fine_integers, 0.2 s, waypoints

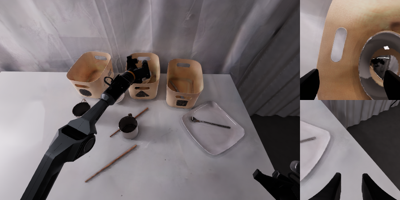R 155 -409 204, 62 -46 -63, -58 -81 2, 25. L 677 26 135, 89 -22 -40, -44 -21 -87, 75. Camera 86 -47 638, 61 1 -80, 2 -100 0
15527,-40862,20427,24913,-7828,11656,2543,67718,2649,13525,-16560,15344,-13013,7512

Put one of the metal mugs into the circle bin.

15519,-40860,20443,24906,-7824,11662,2610,67655,2642,15979,-16352,15062,-13410,7582
